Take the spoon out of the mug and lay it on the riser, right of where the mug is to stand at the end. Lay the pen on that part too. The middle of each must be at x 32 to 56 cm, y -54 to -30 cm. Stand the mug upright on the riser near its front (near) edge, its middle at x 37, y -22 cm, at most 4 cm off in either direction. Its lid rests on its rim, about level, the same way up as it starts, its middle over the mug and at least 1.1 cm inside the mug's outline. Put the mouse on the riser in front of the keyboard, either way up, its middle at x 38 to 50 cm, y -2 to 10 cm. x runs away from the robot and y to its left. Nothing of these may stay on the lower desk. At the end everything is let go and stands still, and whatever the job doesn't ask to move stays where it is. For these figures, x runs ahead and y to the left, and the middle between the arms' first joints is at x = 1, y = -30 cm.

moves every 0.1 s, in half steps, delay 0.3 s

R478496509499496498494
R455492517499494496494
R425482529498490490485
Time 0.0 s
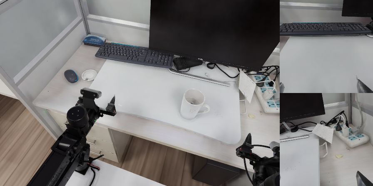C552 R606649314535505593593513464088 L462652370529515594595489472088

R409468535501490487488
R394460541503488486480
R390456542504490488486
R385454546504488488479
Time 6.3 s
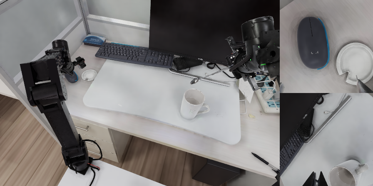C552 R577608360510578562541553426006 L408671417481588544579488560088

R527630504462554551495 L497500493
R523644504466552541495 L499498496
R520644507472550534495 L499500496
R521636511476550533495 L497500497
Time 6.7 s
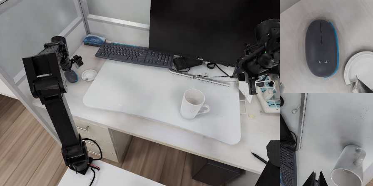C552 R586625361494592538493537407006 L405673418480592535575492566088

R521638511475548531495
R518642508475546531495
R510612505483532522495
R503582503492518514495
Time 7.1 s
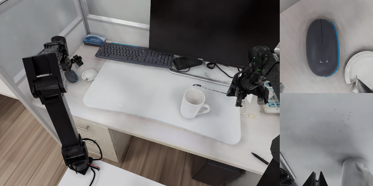C552 R590653362484596523459514410006 L405673418480592534575492566088

R498546501498508507495
R497526497498504505495
R498512494
R499508492
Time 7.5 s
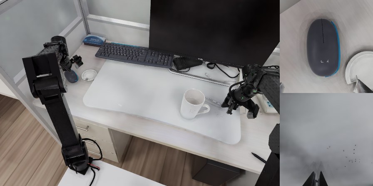C552 R592673363478596517443501418006 L405673418480592534575492566088

R498508490
R498508490
R498506490
R498506490
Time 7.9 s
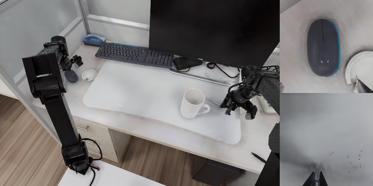C552 R592674364477595519442502418006 L404673418480592534574492566088

R498506490
R499506492
R500504494
R500502496
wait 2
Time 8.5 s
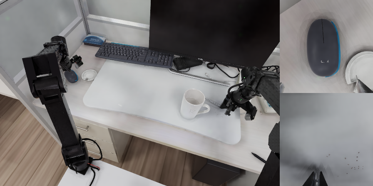C552 R592675364476595518442500419006 L404673418480592534574492566088

hold
hold
R502498499500500500521 L496518512507498506500
R502498499500500500521 L490538525513494512500
R499472503502498499515 L485556538516494513500
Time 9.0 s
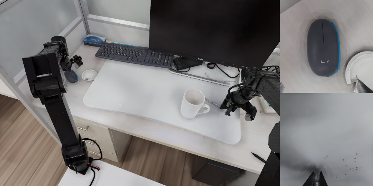C552 R592675363476596517442499419006 L404673418480592534574492566088

R497448503 L482560548518494514500
R480422497509472490500 L480552544514496509500
R463410488514448482500 L482546537508498505500
R447414486519428476500 L487530527
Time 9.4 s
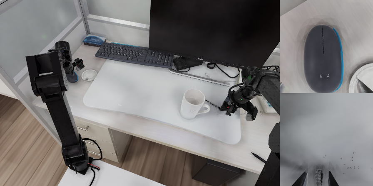C552 R592673362476596516441499419025 L402681422473588538573493568088

R447428484519420471500 L488520520
R448438481520416469500 L494510513504500500481
R448436481523416470500 L500510504502500499481
R447432486523416470500 L504510500499502498460
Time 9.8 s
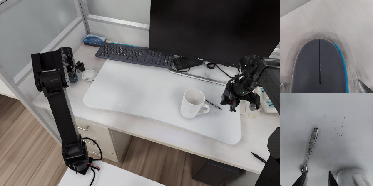C552 R586659361481597516469510405025 L399689427469586541572493569088

R448434488523416470500 L506510500499502498460
R447436486523416470500 L508510499499502496460
R449438483523416470500 L508510499499504496460
R449442485523416470500 L511494496499504496460
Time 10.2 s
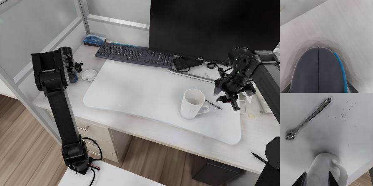C552 R578649358489597520516522404025 L398690428467585542571493570060

R447448486523416470500 L514478491
R447458486523416470500 L516458485
R446464487523414470500 L514438486
R446476488525416469500 L508444493
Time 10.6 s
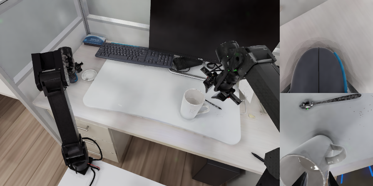C552 R567638355494596528571524434025 L398690428468585542572493569060

R447486490525416469500 L506456498
R448496492523420472500 L504476500
R449502496524422474500 L501482502
R461504500519442482500 L500484504
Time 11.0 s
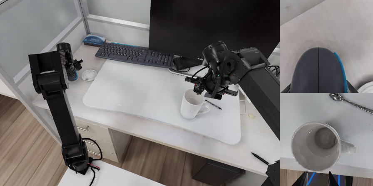C552 R556634352494593536597513481025 L400682425470586541572493569060

R474498504515462490500 L500484506
R486492508511482496500 L500484506
R492490507508492499500 L500484506
R494490507507496502500 L500488504
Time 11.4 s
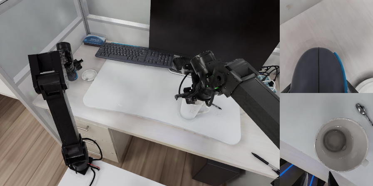C552 R548636350491591541597499524025 L401682425470587540572493569060

R496490506505498502500 L500494504
R496488506505498502500 L499496503
R495488504505498502500
R495490504
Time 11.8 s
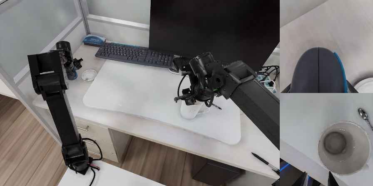C552 R548636350491590542596497528025 L401680425470586541572492569060

R497492503
R496496501
hold
hold
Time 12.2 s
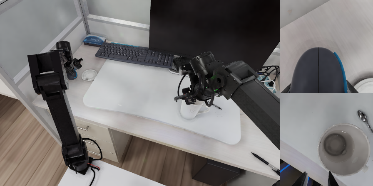C552 R547635351490589544596497529025 L401680426470586542572492568060

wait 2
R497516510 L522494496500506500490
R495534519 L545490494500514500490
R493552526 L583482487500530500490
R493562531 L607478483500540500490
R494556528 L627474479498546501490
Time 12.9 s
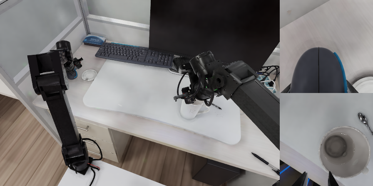C552 R547636352489589545596497529025 L403679425470585543574492567060

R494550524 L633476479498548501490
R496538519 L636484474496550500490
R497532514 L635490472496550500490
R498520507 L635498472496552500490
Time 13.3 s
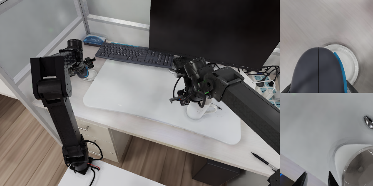C552 R545646356490589544596497529025 L423673424481584550588491547060

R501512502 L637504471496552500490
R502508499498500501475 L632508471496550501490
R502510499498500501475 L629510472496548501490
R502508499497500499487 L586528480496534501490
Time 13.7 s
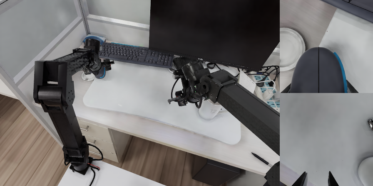C552 R545649359489589545596497529025 L449669421498584554598491517060

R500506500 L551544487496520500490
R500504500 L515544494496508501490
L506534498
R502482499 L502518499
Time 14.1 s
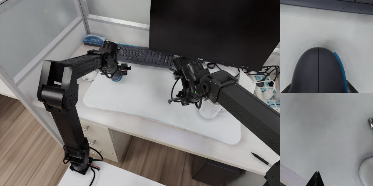C552 R545650359489589544596497529000 L470671417512585552599491491060

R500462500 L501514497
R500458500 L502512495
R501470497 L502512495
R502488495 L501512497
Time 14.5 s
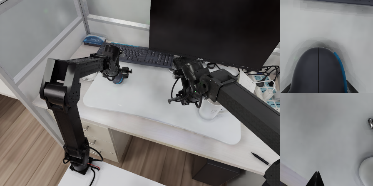C552 R545648359489589544596497529000 L471675417513585551599491490060

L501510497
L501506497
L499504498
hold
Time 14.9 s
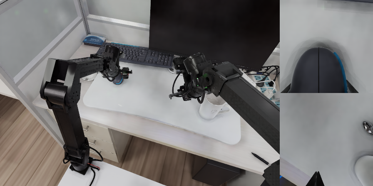C552 R545643359489589544596497529000 L471676417513585551599492489060

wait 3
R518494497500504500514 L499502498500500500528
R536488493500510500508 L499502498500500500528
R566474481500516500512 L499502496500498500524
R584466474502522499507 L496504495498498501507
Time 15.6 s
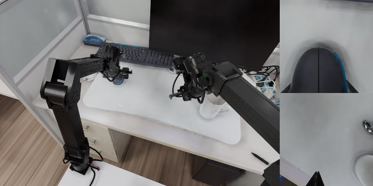C552 R545643359490589544596497529002 L472676417513585551599492489062

R586466473500522500513 L491484482
R577472477500520500509 L487466471
R553484482498514501507 L471440464497504503500
R534488487500510500500 L460422468499508503500
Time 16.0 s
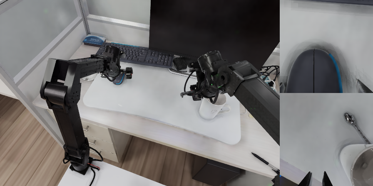C552 R557638356494589545598496520017 L472675417514585551599491488087

R514496492 L423448495492524507500
R507498495 L397480522485540512500
R505500496 L379518536480548516500
R503500497 L384532534480552516500
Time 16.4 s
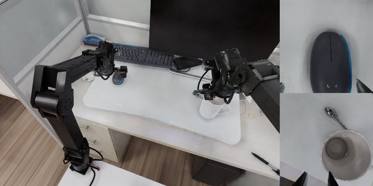C552 R566635353498589546599496512025 L465666411512587548599494487087

R503500497 L391536533482554515500
L391538535484552515500
L406534530485546512500
L419530524486540509500
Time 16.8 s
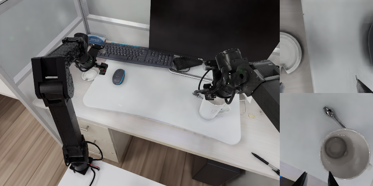C552 R567635353498589545599496511025 L444669417513593535594499467087

L449516517491530505500
L468508510495520504500
L489498504499512503500
L500496504502506499500
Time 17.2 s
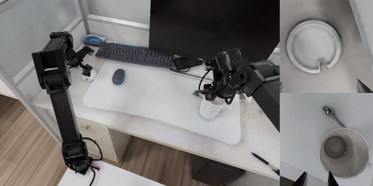C552 R567635353498589545599496511025 L423677424513597519581501442087

L503494503
L504494505
L504494505
L504494505
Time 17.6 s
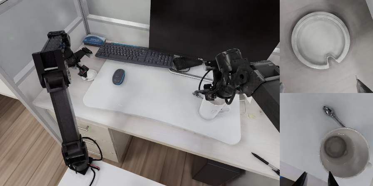C552 R567635353498589545599496511025 L420679425512598516577501436087

L504494505
L503494503
L501496504
L501496502
hold
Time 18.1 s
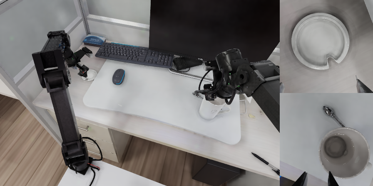C552 R567635353498589545599496511025 L421678425513598517577501436087

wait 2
R500518506 L500518504500510500500
R499536515 L499536509500520500500
R499550524 L498558507500516500500
R496556529 L499566503500508500500
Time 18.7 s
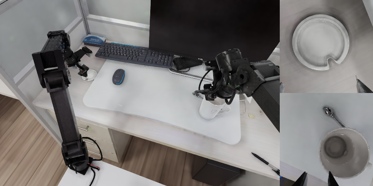C552 R567635353498589546599496511025 L421678425513598517576501435087

R496554527 L501556502
R497546527 L501544504
R497534520 L504526505
R496528517 L508518505
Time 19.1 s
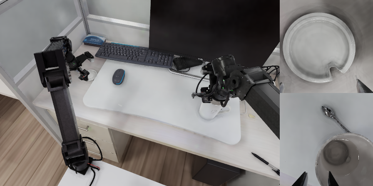C552 R567643356499589545599496510025 L421686426515598517571501430087

R495516508 L514510508
R495508504 L517506511
R496504501498498501475 L518504513
R496504501498498501475 L517506511
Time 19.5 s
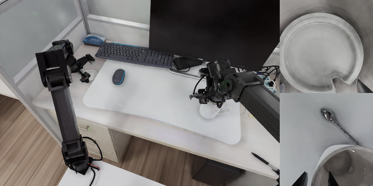C552 R567650359499589546600496509025 L421691427515597518571502429087

R496504501498498501487 L514506509
R498504501498498501494 L512506508
R498504501498498501494 L508506503496498501460
R498504501498498501494 L504506500496498501460
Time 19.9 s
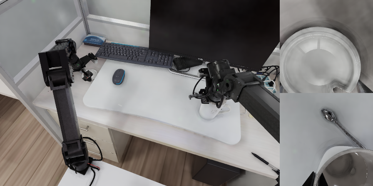C552 R567650360499589546600497509007 L424691430515597518570502429087

R498484501 L501506497496498501460
R498466501 L501506497496498501460
R500458500 L501506497496498501460
R501452504 L501504497
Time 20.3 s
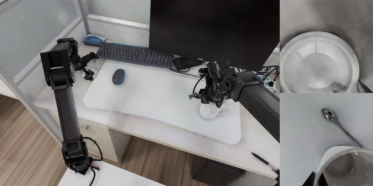C552 R567650360499589545600497509007 L426691431515597518570502429087

R504460509510502498494 L499486496
R503474507508502499494 L495470493
R503480507508502499494 L495450493
R503478507508502499494 L493436494
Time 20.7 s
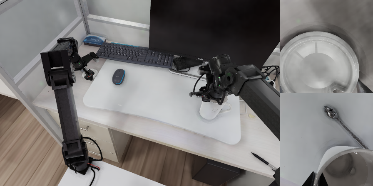C552 R566647359497591541599498511007 L426691431515597517571502429087

R504478509510502498494 L494442496
R504478509510502498494 L494458496
R504480509508502499494 L496480495
R503484507506502498494 L499488498
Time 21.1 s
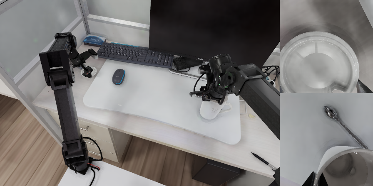C552 R566646359497591541599498511007 L425683430514598516571501430087

R501488504 L500490500
R503494501 L500490500
L500490500
L500490500
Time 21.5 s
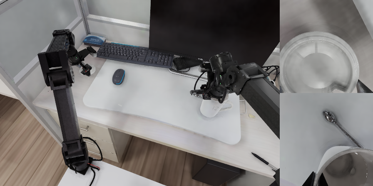C552 R567644360498590544599497510007 L424681430514598515571500430087

L500492500
hold
hold
hold
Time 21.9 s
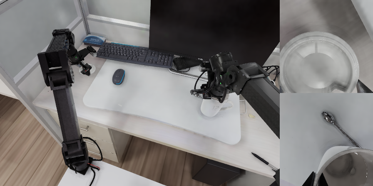C552 R567644360499590544600497509007 L424680430514598516571501430087

R474500506500494500494
R447500512500488500494
R400502523501478502494
R374506529499472503494
R356506532498468501494
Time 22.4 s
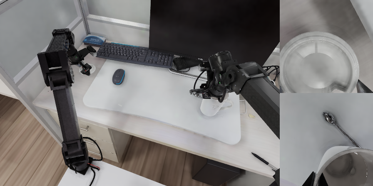C552 R565643361498589545599496511007 L424679430514598516571501430087

R354506532498468501494
R359508528496468500494
R364512526496468500494
R410532515496478500494
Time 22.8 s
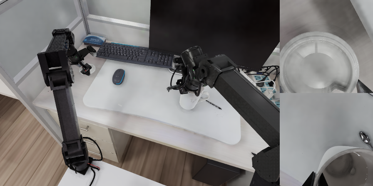C552 R540642367490589545596496529007 L424679430514598516571501430087

R450554504496486500494
R487546501495494498494
R497530508
R498512505
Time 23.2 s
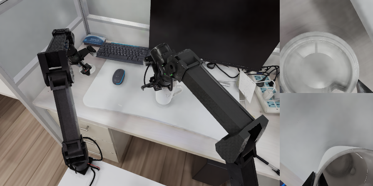C552 R518645372482589542590497544007 L424679430514598516571501430087

R499508503
hold
hold
hold
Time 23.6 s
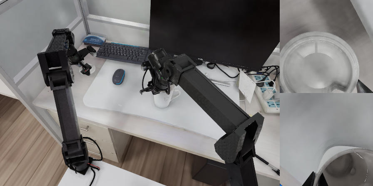C552 R517650372482590541589497546007 L424679430514598516571501430087

hold
R500502500500500500518
R500500500500500500518
R499502498498500501514
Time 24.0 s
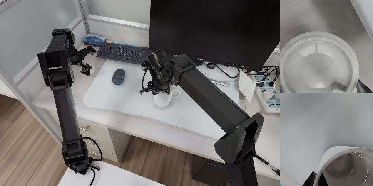C552 R517650372482590541589497546007 L424679430514598516571501430087

R499514492494500500500
R505492479494500500500
R509466469494500500500
R527434453496510501500
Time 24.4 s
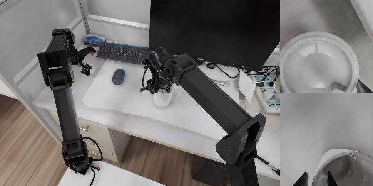C552 R517648373482588544589496545024 L424679430514598516571501430087

R542420443497520503500
R576464436495550504500
R605516438491576505500
R618544444492592507500
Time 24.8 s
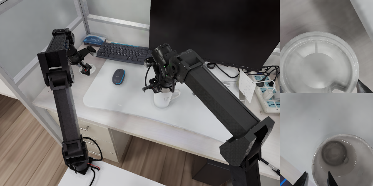C552 R520640368483589543590497543024 L424679430514598516571501430087

R619542452497598510500
R616538451498598511500
R615538449498598511500
R617540449497598510500
